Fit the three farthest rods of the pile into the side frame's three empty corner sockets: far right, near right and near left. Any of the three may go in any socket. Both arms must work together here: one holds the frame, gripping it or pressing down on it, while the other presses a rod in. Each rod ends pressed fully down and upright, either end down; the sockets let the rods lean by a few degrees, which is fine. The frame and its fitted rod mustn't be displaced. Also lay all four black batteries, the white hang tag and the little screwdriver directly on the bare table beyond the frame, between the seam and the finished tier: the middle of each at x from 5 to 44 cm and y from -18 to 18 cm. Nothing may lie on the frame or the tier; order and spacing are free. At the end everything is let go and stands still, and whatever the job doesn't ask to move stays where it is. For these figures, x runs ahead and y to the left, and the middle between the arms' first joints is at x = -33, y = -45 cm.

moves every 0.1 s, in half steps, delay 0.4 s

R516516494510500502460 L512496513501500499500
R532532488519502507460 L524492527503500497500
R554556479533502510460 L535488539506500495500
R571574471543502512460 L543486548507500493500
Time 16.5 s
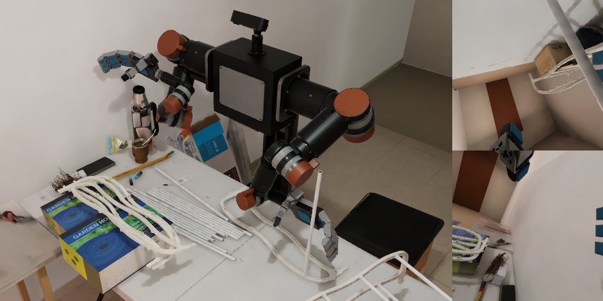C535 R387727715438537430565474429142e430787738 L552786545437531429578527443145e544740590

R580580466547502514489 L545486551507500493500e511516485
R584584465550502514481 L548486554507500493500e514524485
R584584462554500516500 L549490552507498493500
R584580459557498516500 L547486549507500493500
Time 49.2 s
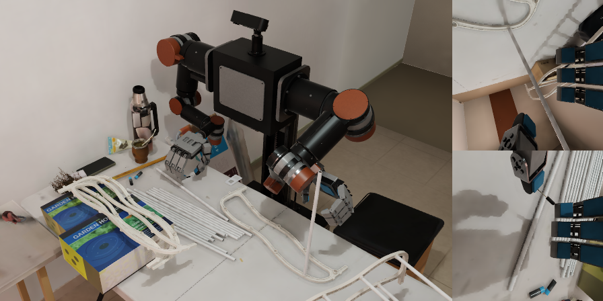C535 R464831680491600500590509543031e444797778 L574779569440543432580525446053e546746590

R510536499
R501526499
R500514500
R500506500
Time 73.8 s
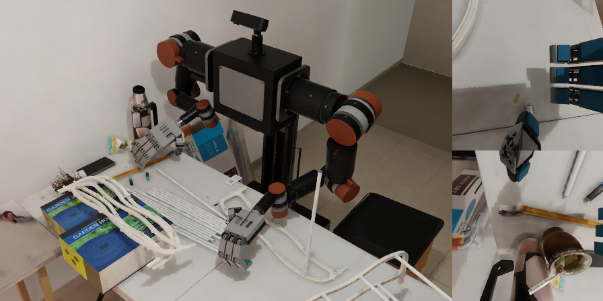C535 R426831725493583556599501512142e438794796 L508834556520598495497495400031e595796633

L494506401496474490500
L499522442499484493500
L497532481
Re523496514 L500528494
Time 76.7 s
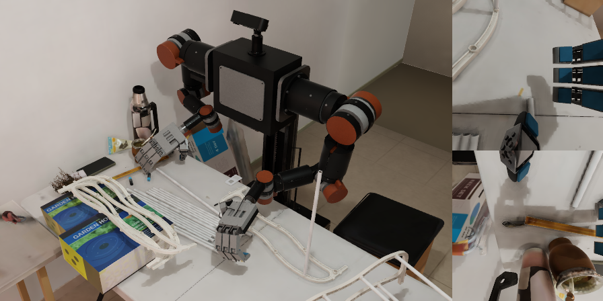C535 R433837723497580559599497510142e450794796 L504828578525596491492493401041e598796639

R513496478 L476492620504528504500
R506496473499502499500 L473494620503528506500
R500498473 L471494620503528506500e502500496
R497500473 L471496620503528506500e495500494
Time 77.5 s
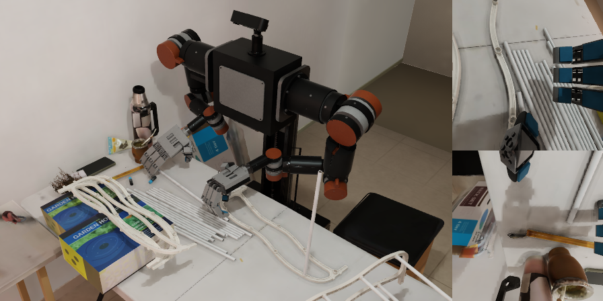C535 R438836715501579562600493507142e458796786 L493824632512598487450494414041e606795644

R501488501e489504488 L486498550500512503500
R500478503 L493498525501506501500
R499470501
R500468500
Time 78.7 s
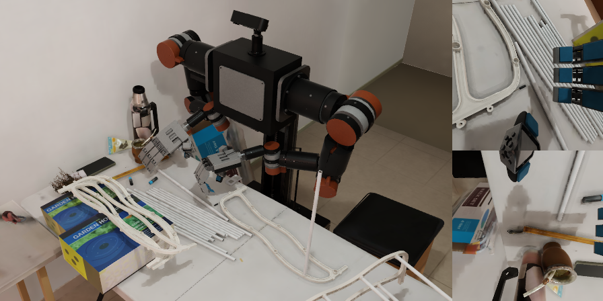C535 R438827712502579562600493507142e458796780 L486823657504599487434493426041e603794645

R492498491497490500460
R483496481494478500460
R471492470489460499460
R461490460486446499460
R453490456484440501508
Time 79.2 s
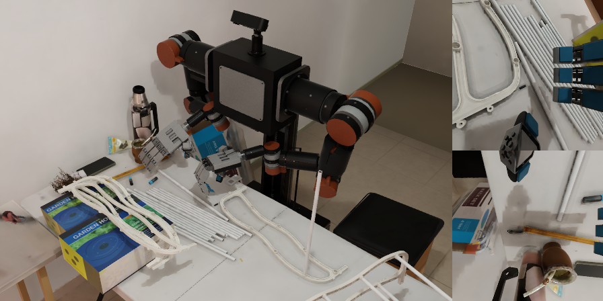C535 R437827710498580560599493513097e452797782 L486823657504599487434493426041e603794645

R447490453482436500500e485470610
R450518477486452518500
R452546497488464532500e461462583
R461546508495476534500e479474551
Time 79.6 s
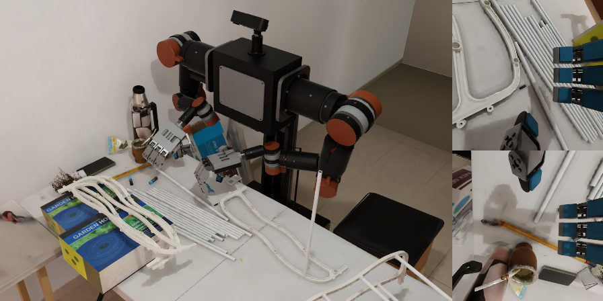C535 R430825701478586547587495550055e441795793 L486823657504599487434493426041e603794645

R474538510497488524500
R486518505499494514500
R494502503
hold
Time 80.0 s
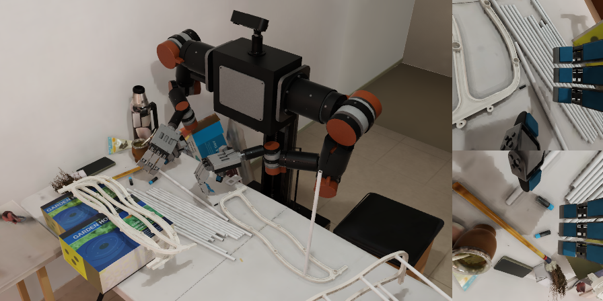C535 R421832698449582528566517573054e434789809 L486823657504599487434493426041e603794645

hold
hold
L500504503499502499500e500500497
L502512511499508496500e500500497
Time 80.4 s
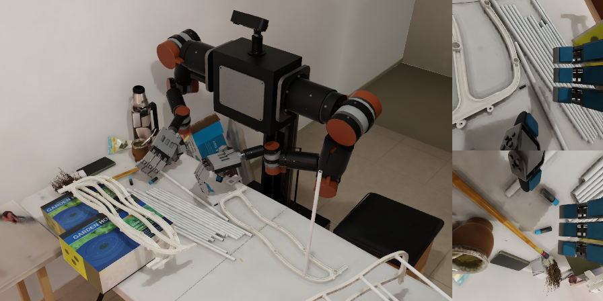C535 R420833699445579527565519574054e432788811 L486823657505599486433493426041e603794645

L504518523500514492500e503500500
L507524532499520487500e501500501
L509526543499528487500e503500500
L508524551501532489500e504500502
L508518557500536492500e503500503
L506506564501540499500e504500502
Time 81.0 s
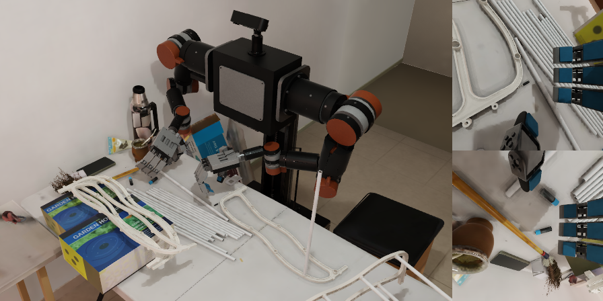C535 R420833699446579527565519574054e432788811 L487827661510598485425497433041e603795645

L502494565503540506500e504500502
L498484564502538511500e504500502
L495470561505534517500e504500502
L493458555507530523500e504500502
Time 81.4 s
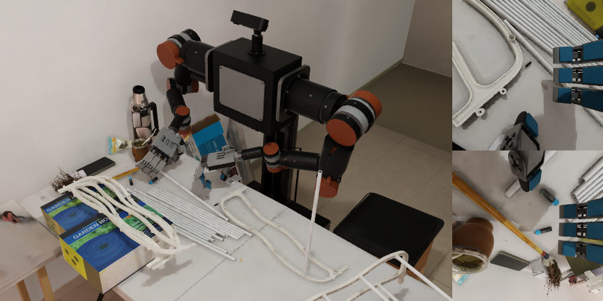C535 R420833699446579527565519574054e432788811 L489830676508598481408500462041e603794645

L490450546507526526500e504500502
L488446535507520529500e503500500
L487446522505512530500e503500500
L491448516509508525500e503500500
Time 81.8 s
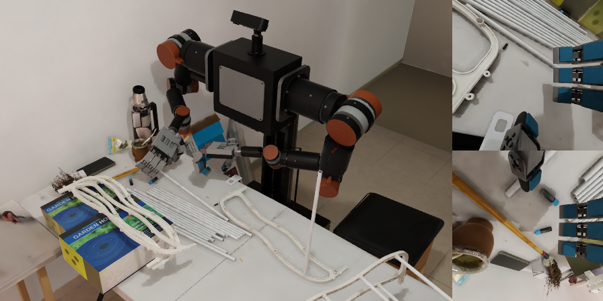C535 R420833699446579527565519574054e432788811 L487823689488598484402486487041e604794646

L491454511507506520500e501500501
L491466502503502516500e501500501
L497480503502500509500e501500501
L500494500e501500499
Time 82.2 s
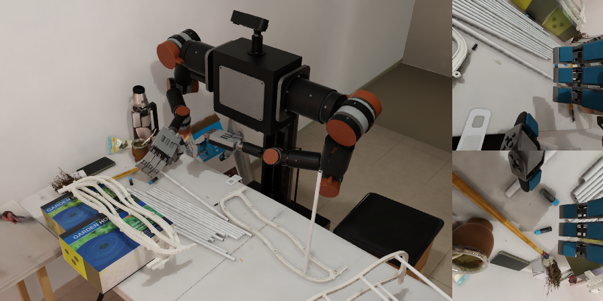C535 R420833699446579527565519574054e432788811 L485812694468594490406467495041e605794646

hold
hold
hold
hold
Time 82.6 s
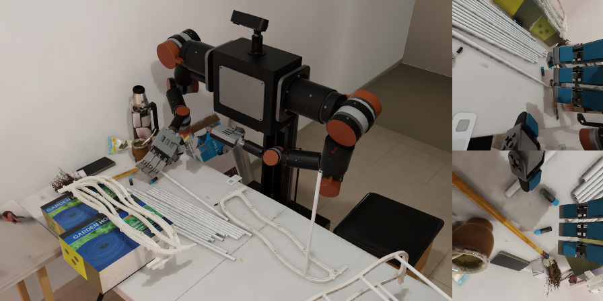C535 R420833699446579527565519574054e432788811 L484807694461592492408460495041e605794646

L504506504499502501500e501500499
L515522514498506504500e510502499
L528540523497508505500e520502501
L542552529494508508500e528500502
L555560531495506512500e535500503
L564564529496504514500e541498504
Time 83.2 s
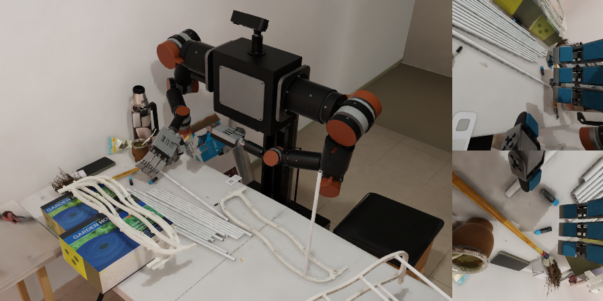C535 R420833699446579527565519574054e432788811 L486810696458590492410457498041e607795646

L571560522498500513500e541498504
L574556511498494513500e544496504
L575552500498492513500e541496504
L570544491498490510500e537494502
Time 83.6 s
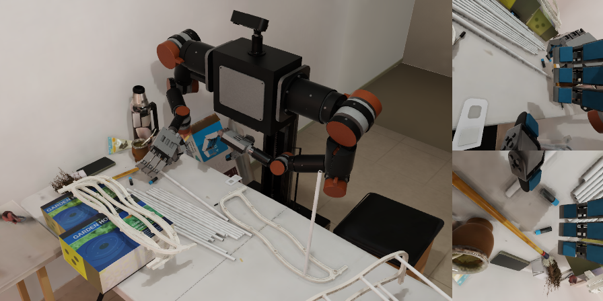C535 R420833699446579527565519574054e432788811 L496821702449585490414449504041e613794647

L560536486498488507500e531494502
L546526486498488504500e523496501
L529516490499494501500e514498501
L510506499e506498500
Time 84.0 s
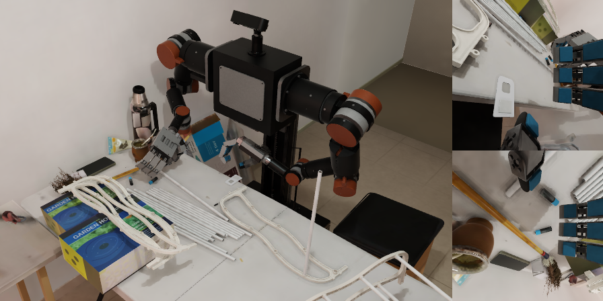C535 R420833699446579527565519574054e432788811 L512832702441579484420440499041e621794647

hold
hold
hold
hold
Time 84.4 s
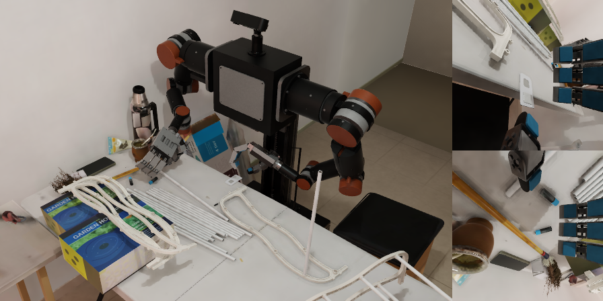C535 R420833699446579527565519574054e432788811 L519836699440578480421438496041e625793648

R493504490e510504496
R478514472499500501500e539516484
R471530467499502501500e561522475
R478532482501504499500e551516479
R492514497e523506490
hold
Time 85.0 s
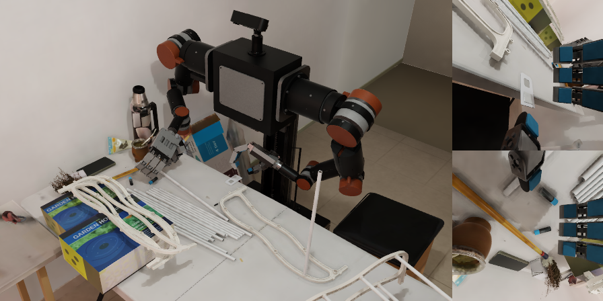C535 R417836694445579526564520574054e437789809 L519836699440578480421438496041e625793648

hold
hold
hold
R499510499 L486514496
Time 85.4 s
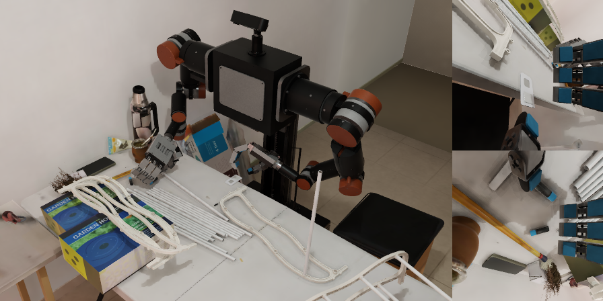C535 R415838693446579527565520573054e442791806 L519836699440578480421438496041e624793648

R499520499 L471528494
R499518499 L464534492
R499516499 L465536491e435498520
R500512500 L476530494e448494523
R500508500 L489528497
R500504500 L485514498
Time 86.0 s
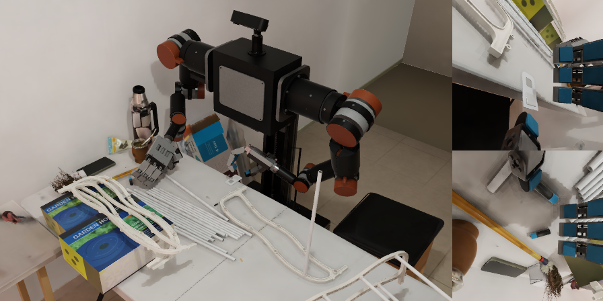C535 R415842693446580527566519573054e441792806 L514841699440578480421438496041e617794649

L479502497
L480496499
L480494499
L490488498
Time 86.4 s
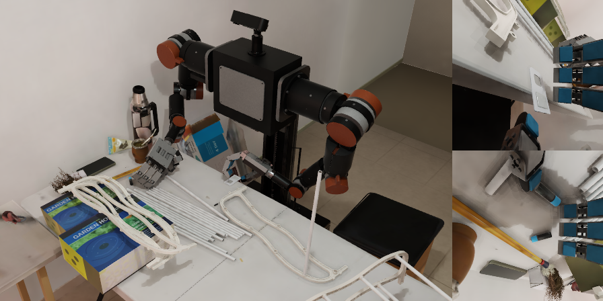C535 R415844693446579527565519573054e439792805 L509846698440578480421438496041e606793651

L497482497
L499480499
L497478497e528498513
L500488497e516496512
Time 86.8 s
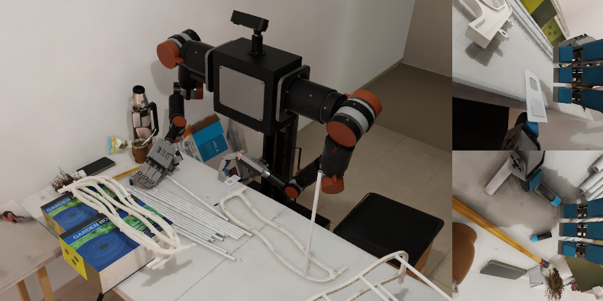C535 R415844693446579527565519573054e439792805 L506844697440578480421438496041e606793651

hold
hold
hold
R500500500500500500481 L501500501500500500463
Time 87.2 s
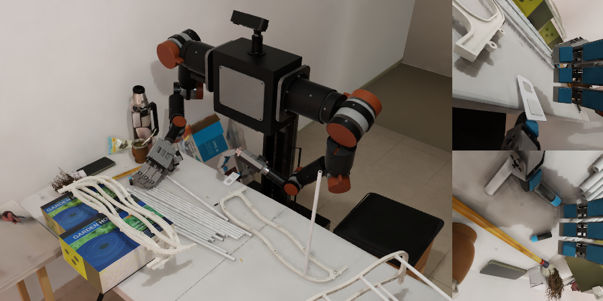C535 R415844693446579527565519573054e439792805 L506841697440578480421438496041e610793652

R500500500500500500481 L501500501500500500463
L500500500500500500505
L500500500500500500505
L500500500500500500505
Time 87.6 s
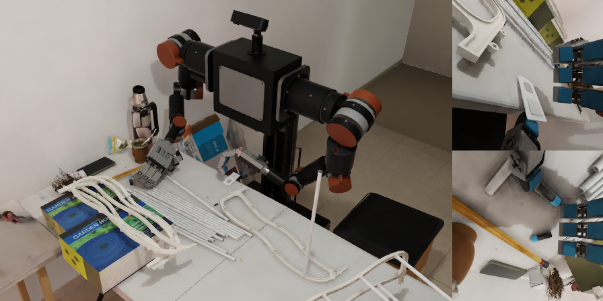C535 R415844693446579527565519573038e439792805 L506841697440578480421438496001e610793652

L500500500500500500505
L500500500500500500505
L500500500500500500505
L500500500500500500505
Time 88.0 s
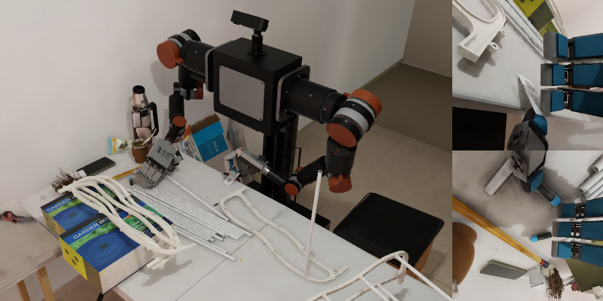C535 R415843693446579527565520573037e440792806 L506841697440578480421438496000e611793652

L500500500500500500505
L500500500500500500505
L500500500500500500505
R500496500 L499494499500500500505
R500490500 L497486497500500500505
R500482500 L493482493500500500505
R500476500 L488482487500500500505
R500476500 L485484484500498500505
R501476499 L484484482500498500505
R503486500 L491492490500500500505
L499498499499500501505
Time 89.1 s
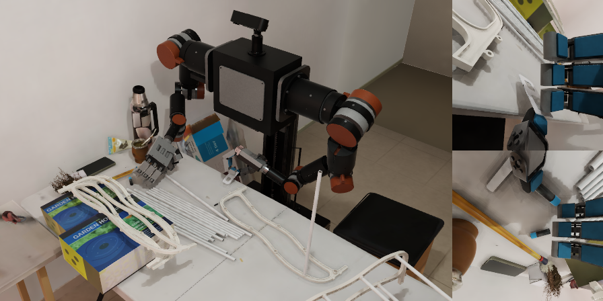C535 R415840693445579528565520573037e442792806 L504837695440578480421439496000e612793652

L500500500500500500505
L500500500500500500505
L500500500500500500505
L500500500500500500505
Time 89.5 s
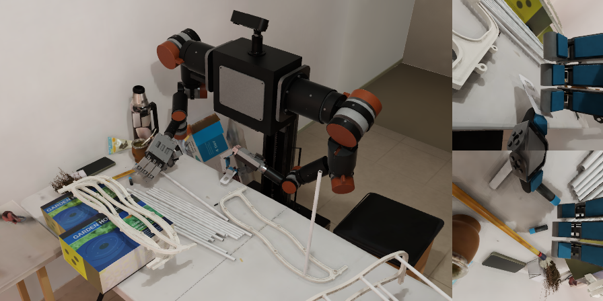C535 R415837693446579527565520573037e445792806 L502836693440577479422438495000e613793651

L500500500500500500505
L500500500500500500505
L500500500500500500505
L500500500500500500505
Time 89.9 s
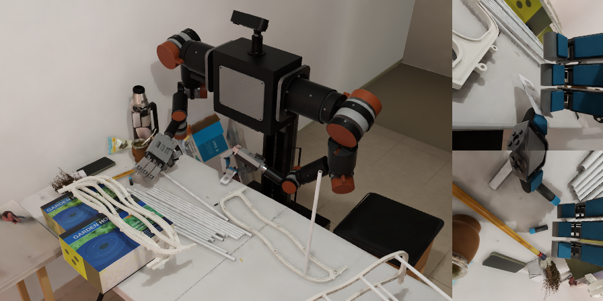C535 R415837693446579527565520573037e445792806 L502836693440578480421438495000e613793651

L500500500500500500505
L500500500500500500505
R516492494 L499478499500500500505
R532484488501502499500 L497458497500500500505
R562484477 L502458466500498497505
R585486469502502496500 L505464437502496493505
R595484466502504496500 L508478413502492490505
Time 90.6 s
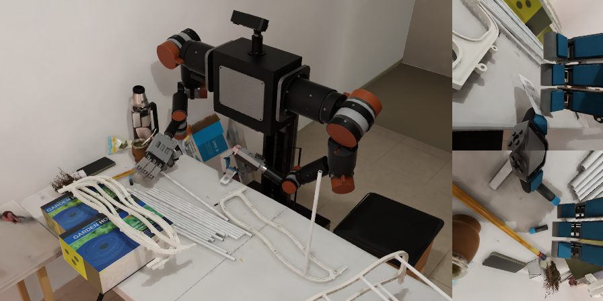C535 R417835692445579528565519573037e449792804 L502832693440578480421438495000e616793650

R601484463 L510490397502490490505
R603486465497504494500 L510494394501490489505
R604490469495508491500 L510494394501490489505
R603498475484514482500e512502471 L512492393502490490505
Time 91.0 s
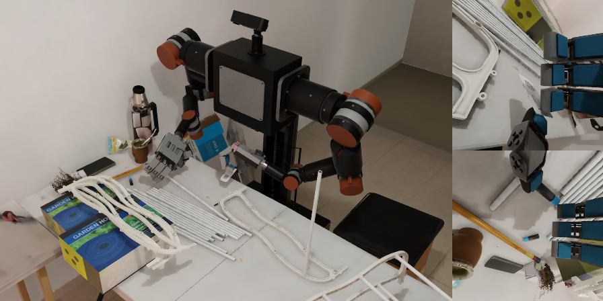C535 R432832687447579530568517572037e460792799 L503826680446581479418443491000e623794646

R603506480475518474500e494506476 L510494392502490487505
R595516490463522471500 L510494394501488489505
R592524498457528464500 L512492393499486493505
R574530501465522473500 L513494392500484494500
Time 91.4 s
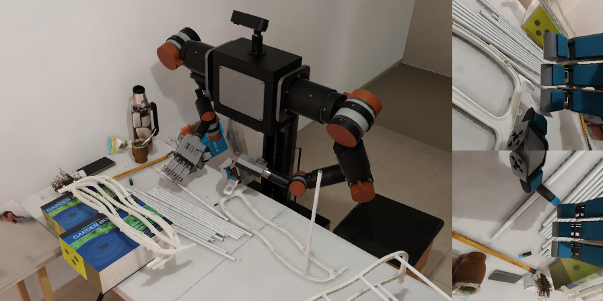C535 R456831680458586528575515565037e470791791 L505824656455586477414451484000e631795636

R559534501473518479500 L513496395500482494500e513498494
R530536500488508489500 L516496395500478497500e511498512
R507534499e488508478 L517498393499474499500
R500524500e486508481 L517498396500474500500
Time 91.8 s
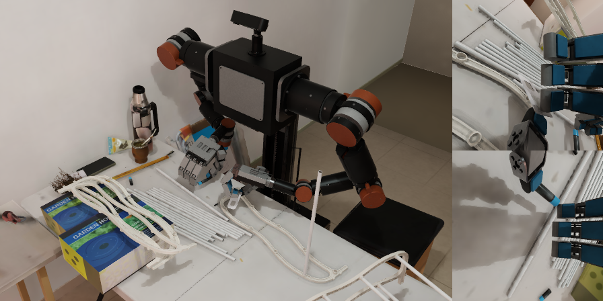C535 R475836679486599505589510544037e470792787 L508823632464590474414457473001e635795628

R501512499 L517496396499474501500
R500506500 L512500396499474499500
L503504395500474497500e466512522
L490506399499476499500e448516520
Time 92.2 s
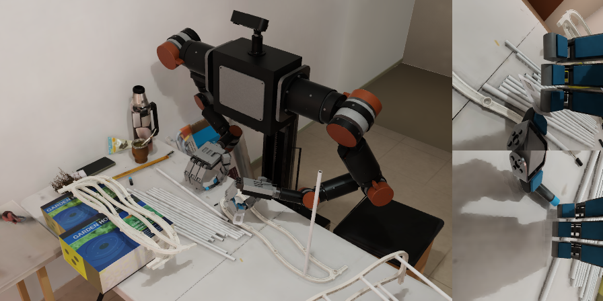C535 R479843679491600500591508541037e471792782 L512822606471590467421458456001e636795629

L483512397497476497500
L469514405499478496500
Re488506489 L460516410497478494500
Re487506488 L454516415499480493500
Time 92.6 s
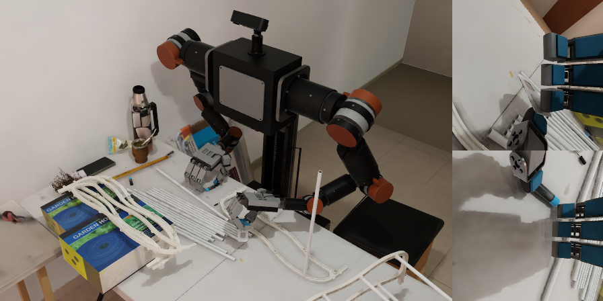C535 R479843679491600500591508541037e470793781 L511824583480590462430460441001e629797630

L448518418499482493500
L448518418497482494500e401498489
L449518419500480494500e396492488
L449518419499480493500
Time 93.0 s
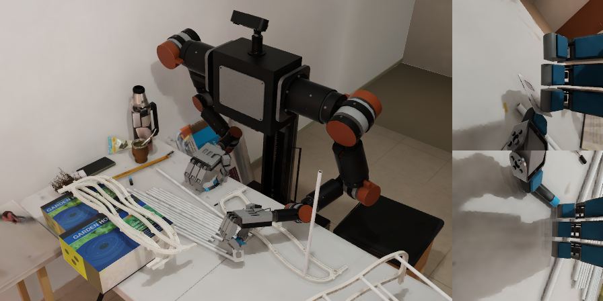C535 R479843679491600500591508541037e469793781 L502828563491591459438463431001e612799627

L448518421499482493500
L459522442500486497500
Re489504488 L474526465500492500500
Re488504489 L488526484
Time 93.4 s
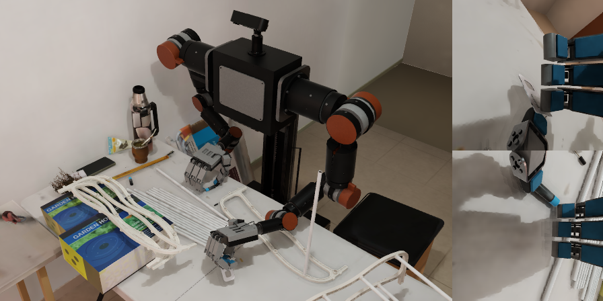C535 R479843679491600500591508541037e468793781 L493833547502590457446465424002e595798624

L496520496
L499512499
hold
hold
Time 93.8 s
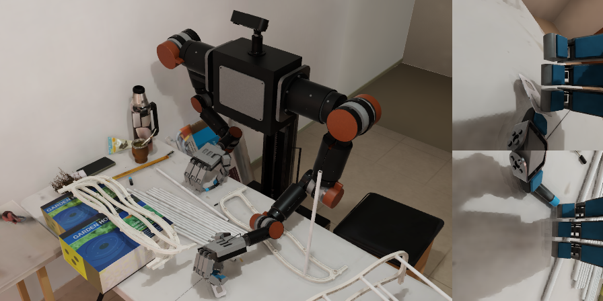C535 R479843679491600500591508541037e467794780 L487839538507590457451465420002e580793620

hold
hold
hold
hold
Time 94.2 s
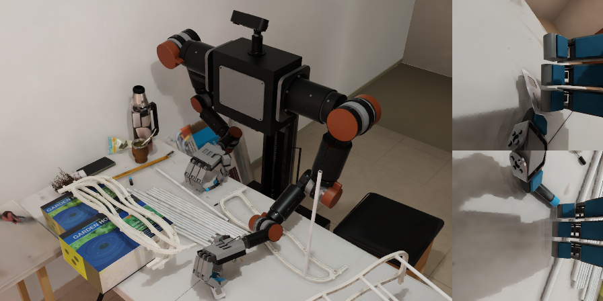C535 R479843679491600500591508541037e467794780 L486840538507590457451466420002e579793620

R500500500500500500520 L501510507500500500507
R500500500500500500520 L502520514500500500507
R500500500500500500507 L510500520
L516478526
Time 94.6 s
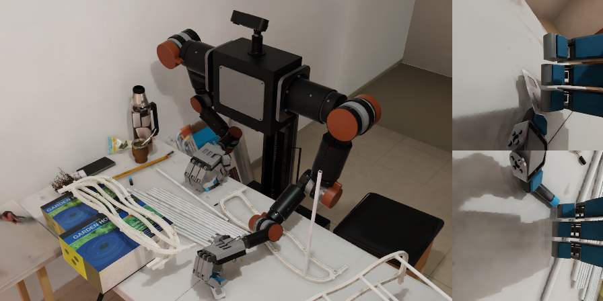C535 R479843679491600500591508541041e467794779 L486840539507590457451465420003e579793620

R500486500 L516466524
R500472500 L510456518
R501464499 L505474509
R501456499e491502502 L503496503
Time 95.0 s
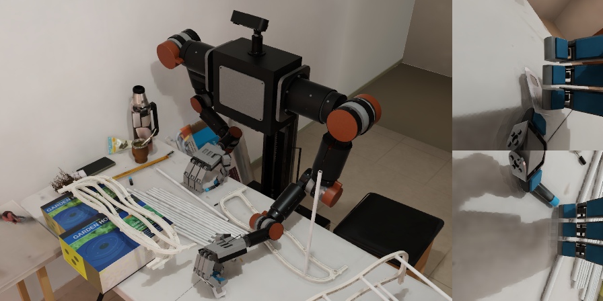C535 R479843679491600500591508541051e467794780 L488839542507590457451465420006e581794623

R500474500e490504498
R501494499
hold
hold
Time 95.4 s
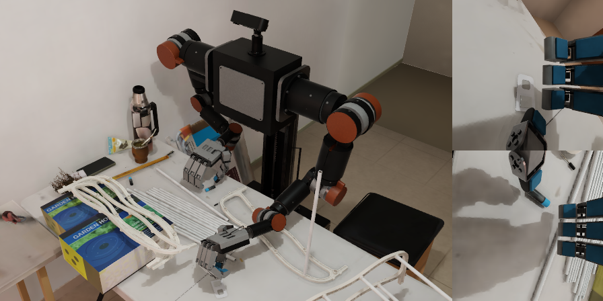C535 R479835679491600501591508541051e467794781 L490834545507590457451466420006e585795626

R479494503510502505540 L500500500500500500540
R456486507519502510540 L500500500500500500540
R427474509530504513540 L500500500500500500522
R405466510541506519540 L500500500500500500509
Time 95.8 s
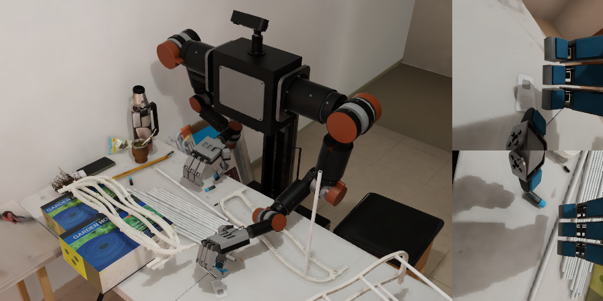C535 R478834679490599502591509541063e466794781 L490834545507590457451466420018e585796627

R397464514540506518535
R388468519539506516518
R389482532526510509506e471510488
R393494542514512501500e449514506
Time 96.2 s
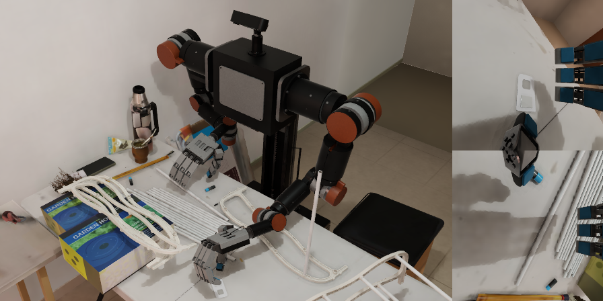C535 R463830681478594526591510541122e465794781 L490834545507590457451466420050e585796627

R391504552509510498500
R395514559499510493500
R402518561496510493500
R407518559498510491500
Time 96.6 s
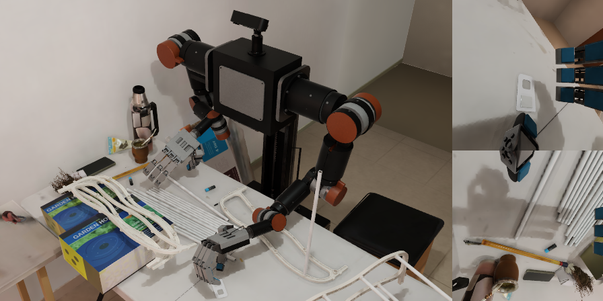C535 R438825688473583548592508538139e461795782 L490834545507590457451466420050e585796627

R431514546497508494500
R453508531497506497500
R476504516
R496500504e510500502
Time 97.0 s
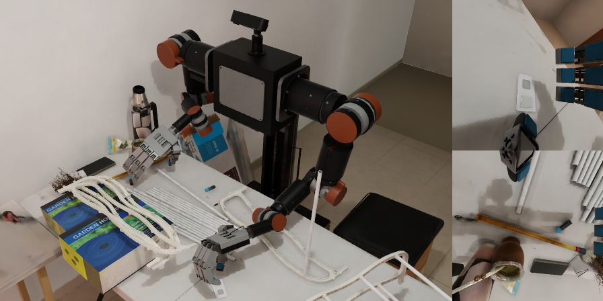C535 R416829701483586548595502530139e450796791 L490834545507590457451466420050e585796627

Re513500499
hold
hold
hold
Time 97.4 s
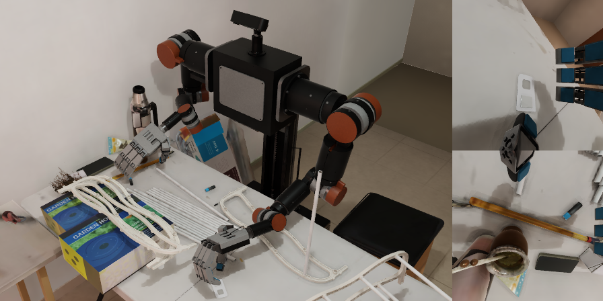C535 R410830705485587548596501528139e446795797 L490834545507590457451466420050e585796627

L489474491497500500500e495498494
L465406467490500504500e480492478
L445316439480496510500e463484458
L448238426471490518500e452474443
L468180432466482528500e446466436
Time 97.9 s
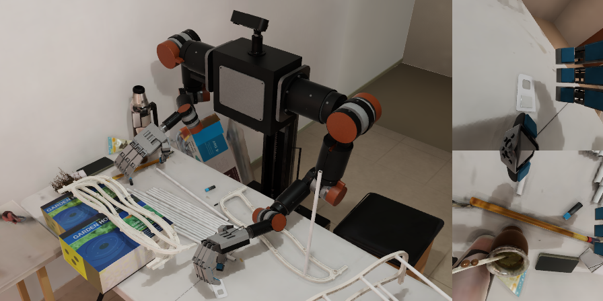C535 R410830705485587548596501528139e447795797 L488828543506589455451464421051e583794623

L506152449465474536500e443458433
L542154481469472546500e447452438
L569194508473476551500e456454445
L581260519476478543500e466460458
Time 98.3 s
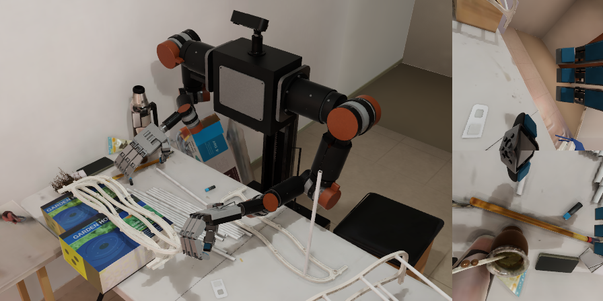C535 R410830705485587548596501528139e447795797 L480767528499578437468440426052e574789613

L553362520487488528500e479474476
L518452511495498510500e493492493
L504492502
hold
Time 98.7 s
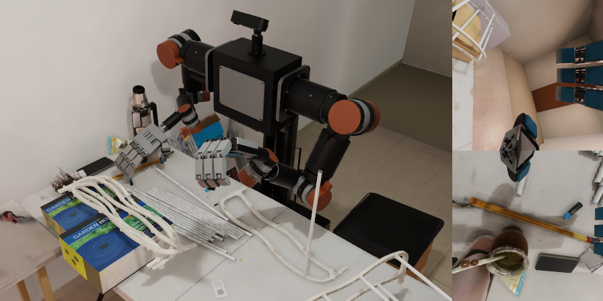C535 R410830705485587548596501528139e447795797 L493709530487563424503423436052e566781604

hold
hold
L488518505501502499500e502506509
L461568522509506489500e512516522
